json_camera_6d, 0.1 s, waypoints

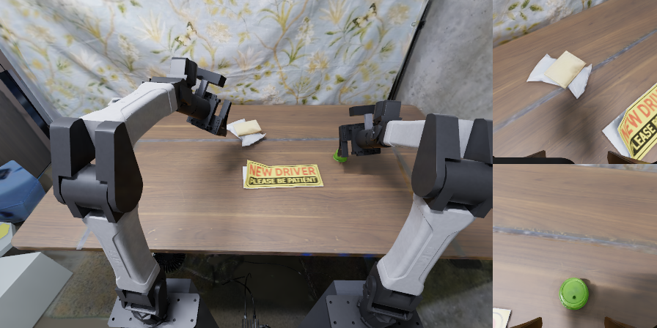R 359 -36 802, -8 -4 100, 99 -11 8, 73. L -99 -106 725, 44 5 90, 81 40 -42, 72. Camera 623, -2 -69 -72
{"right": {"position": [0.359, -0.036, 0.802], "rotation": [-0.102, -0.993, -0.052, 0.991, -0.106, 0.079], "gripper": 0.073}, "left": {"position": [-0.099, -0.106, 0.725], "rotation": [0.378, -0.915, -0.141, 0.813, 0.401, -0.422], "gripper": 0.072}}

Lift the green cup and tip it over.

{"right": {"position": [0.356, -0.038, 0.836], "rotation": [-0.108, -0.993, -0.050, 0.989, -0.112, 0.092], "gripper": 0.074}, "left": {"position": [-0.099, -0.107, 0.726], "rotation": [0.374, -0.916, -0.142, 0.814, 0.398, -0.423], "gripper": 0.074}}
